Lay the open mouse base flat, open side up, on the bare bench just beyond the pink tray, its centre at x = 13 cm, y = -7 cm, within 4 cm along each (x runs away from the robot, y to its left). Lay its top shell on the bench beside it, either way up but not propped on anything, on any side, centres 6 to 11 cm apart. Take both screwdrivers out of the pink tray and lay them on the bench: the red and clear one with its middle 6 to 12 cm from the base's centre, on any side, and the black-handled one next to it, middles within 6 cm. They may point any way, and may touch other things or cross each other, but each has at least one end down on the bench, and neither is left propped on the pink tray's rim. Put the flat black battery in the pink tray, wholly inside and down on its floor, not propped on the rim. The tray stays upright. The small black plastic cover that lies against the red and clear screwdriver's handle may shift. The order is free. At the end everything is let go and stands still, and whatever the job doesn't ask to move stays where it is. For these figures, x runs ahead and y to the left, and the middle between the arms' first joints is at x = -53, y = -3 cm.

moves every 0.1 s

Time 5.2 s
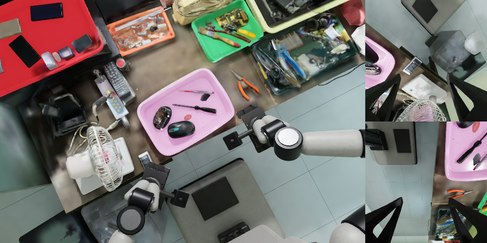C582 R551740274500600502454498589089e625654251 L474742230502600498467499406089e447654151

R491504505499505505494
R482508511499509510494
R479513513498512513489
R479517510496513513493
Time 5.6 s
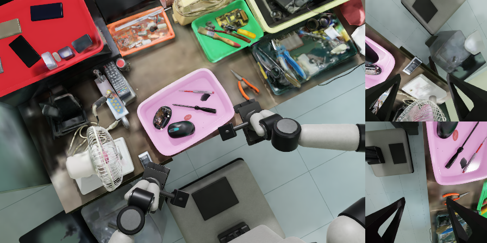C582 R544741279486599502466494594078e625659253 L474742230502600498467499406089e447654151

R477516512496513513489e494518507
R476516511496512513493e493517507
R474513513497512514489
R473512514497512515493
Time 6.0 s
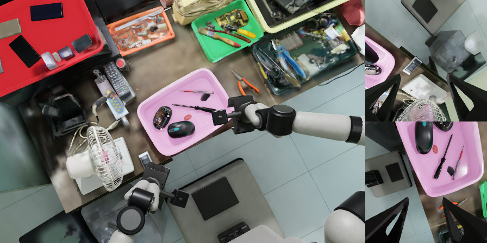C582 R535746285467595502485493599064e623667255 L474742230502600498467499406089e447654151

R476516511496513514489
R477516511497513513493
R484511506498507508500
R487509504498506507493
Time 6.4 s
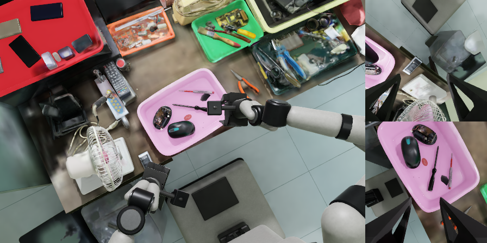C582 R527750290454589504499495600053e621675256 L474742230502600498467499406089e447654151

R486507507498507508493
R486508508498508508500
R489508504498506506500
R491506503499504505494
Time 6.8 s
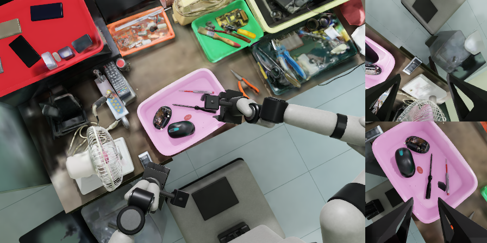C582 R523751292447585506508497600046e620680256 L474742230502600498467499406089e447654151

R492505504499504505494
R493505504499504504500
R494505503500503503500
R494504502500503503500
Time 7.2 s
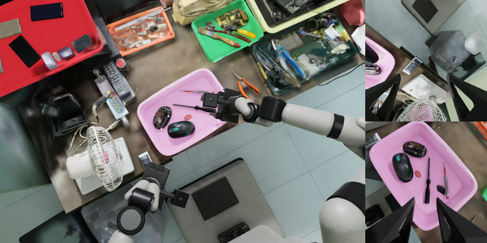C582 R520752294444582508512498599041e619683255 L474742230502600498467499406089e447654151

R495504503499503504500
R495504503499503504500
R496504502499503502500
R497503500
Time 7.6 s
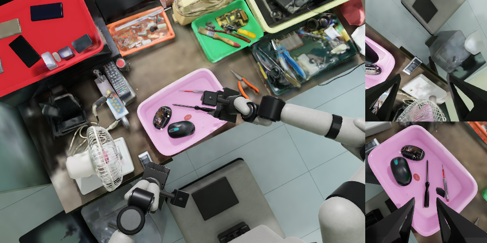C582 R519753295441580509515500599041e619685255 L474742230502600498467499406089e447654151

R498502500
R500502501
R500502500
R500502500
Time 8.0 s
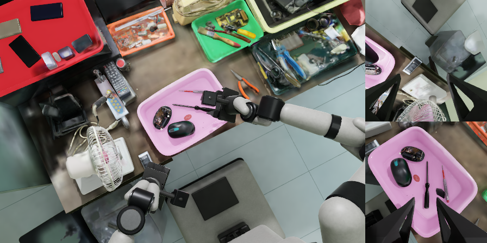C582 R518753295441580509515500599041e619685255 L474742230502600498467499406089e447654151

R500502500
hold
hold
hold
R497509501
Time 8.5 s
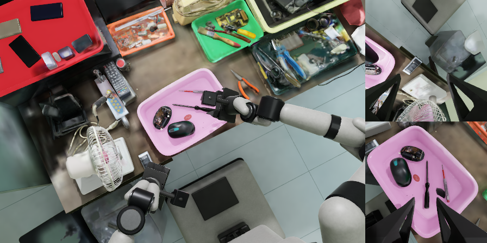C582 R518754295441580509516500599041e618686255 L474742230502600498467499406089e447654151

R494518502
R491525502500500500493
R489527500500499501493
R490527498500499501493
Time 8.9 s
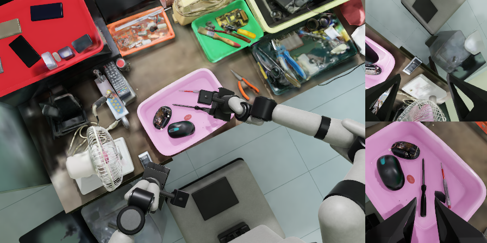C582 R516763297441580511518499598034e614692255 L474742230502600498467499406089e447654151

R493527497
R496523497
R497520497
R498512497
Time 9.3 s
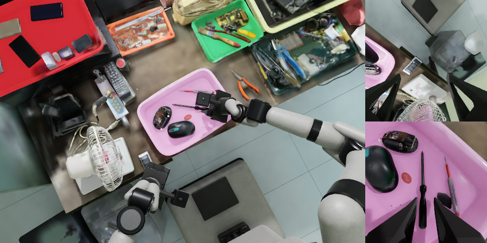C582 R514771298441580511518500598032e612697254 L474742230502600498467499406089e447654151

R498506497
R498501497500498500468
R499501498500498500468
R500501498500499500482
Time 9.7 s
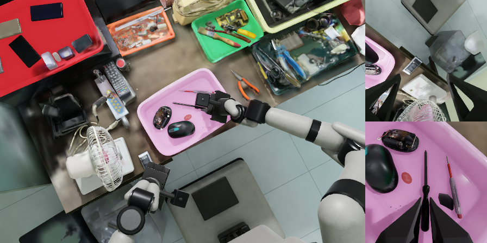C582 R514772297440580511518500598015e611698254 L474742230502600498467499406089e447654151

R500500498500499500485
R500500498500499500485
R500500499500499500485
R500492499
R500484499
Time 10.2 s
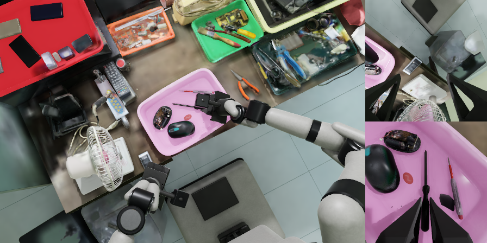C582 R514771296440579510516500599015e612697254 L474742230502600498467499406089e447654151

R500473500
R501466504
R501469505
R502475508
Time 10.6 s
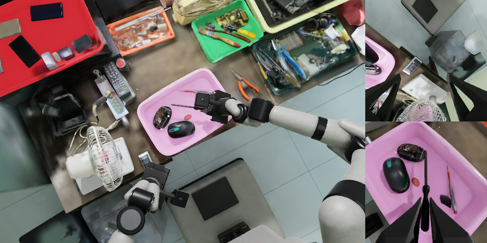C582 R513761295440579508515501599015e614692255 L474742230502600498467499406089e447654151

R502486506
R502493504
R502496504
R502496504
R501496504
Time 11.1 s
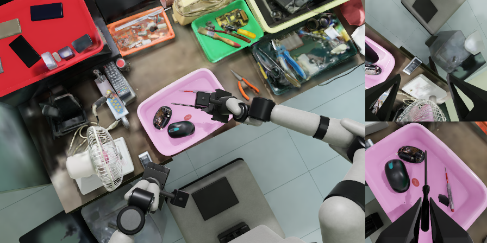C582 R513759295440579509515501599015e614691256 L474742230502600498467499406089e447654151

R501496504
R501497503
R500498502
hold
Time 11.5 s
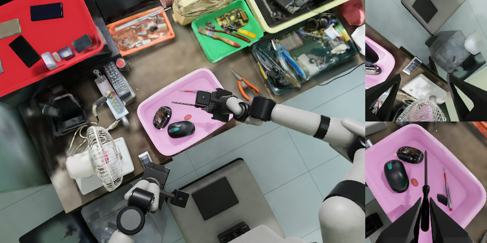C582 R514759296440579509516500599015e614691256 L474742230502600498467499406089e447654151

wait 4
R498500511500505500490
R497500523500510500490
R494500531500513500490
R492502529499514500490
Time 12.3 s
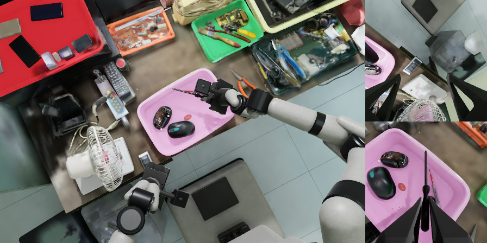C582 R513758306443580519530499595015e610694257 L474742230502600498467499406089e447654151

R491501530499514500490
R490500530500514501490
R491501531500514501490
R491501530499514501490
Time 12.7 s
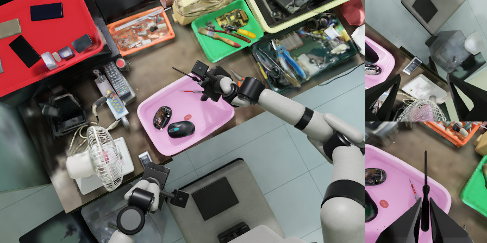C582 R511758320448580530550499587015e601698258 L474742230502600498467499406089e447654151

R491501530499514500490
R490499530499514500490
R489499530500514501490
R489499531500514501490
